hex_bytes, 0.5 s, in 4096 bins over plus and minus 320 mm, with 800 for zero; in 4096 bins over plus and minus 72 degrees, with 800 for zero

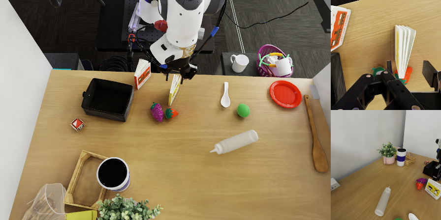R 68 684 464, 0 100 1, 97 1 -24, 50. Camera 828, 4 90 44, 100 -5 0

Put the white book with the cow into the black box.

7F88078A07F17E18286FA
